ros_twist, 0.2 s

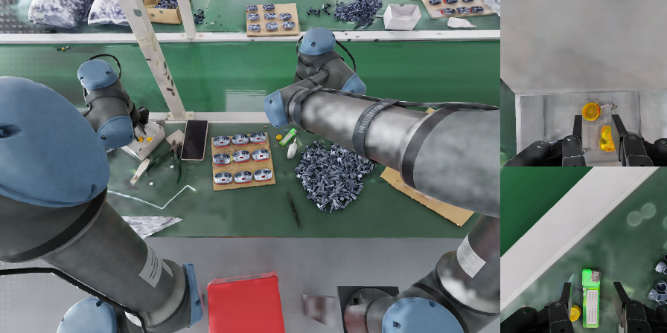R 584 -145 61, 0 1 -100, -67 -75 -1, 40. L 545 390 45, 12 12 -98, 84 -55 4, 28. Camera 72 2 759, 44 1 -90, 0 -100 -1

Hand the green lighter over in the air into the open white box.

right_twist: {linear: {x: -0.001, y: 0.001, z: -0.120}, angular: {x: 0.00, y: 0.00, z: -0.02}}
right_gripper: {position: 0.040}
left_twist: {linear: {x: -0.037, y: -0.110, z: 0.204}, angular: {x: -0.64, y: -0.23, z: -0.80}}
left_gripper: {position: 0.030}
